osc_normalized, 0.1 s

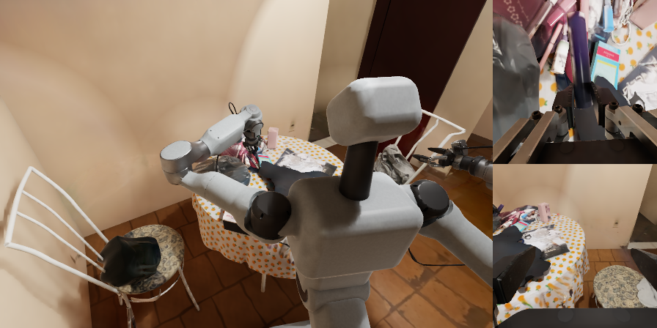R 298 -455 267, 90 36 -24, 37 -93 -1, 100. L 610 154 118, 44 -13 -89, 27 -92 27, 18. Camera -443 329 821, 80 -11 -59, -13 -99 -1

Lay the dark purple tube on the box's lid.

[0.035, 0.052, -0.017, 0.018, 0.036, -0.017, -0.22, -0.050, 0.010, 0.011, 0.000, -0.009, -0.052, 1.00]
